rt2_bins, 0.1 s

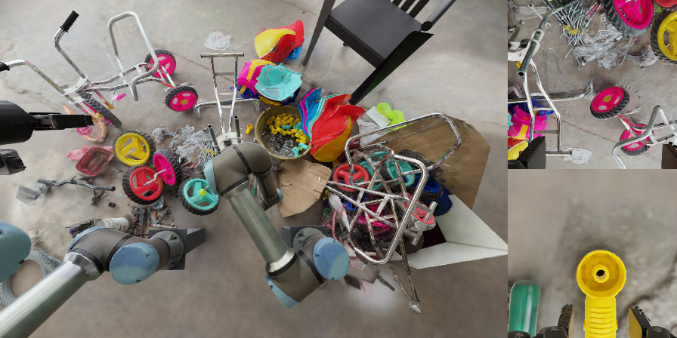R 233 -9 50, 0 0 -100, -6 100 0, 45. L 372 372 889, 50 1 -87, 0 100 2, 88. Camera 147 -62 1290, 23 -1 -97, -2 -100 1

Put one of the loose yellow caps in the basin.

0 128 128 126 129 127 129 124 128 128 128 128 128 128 0
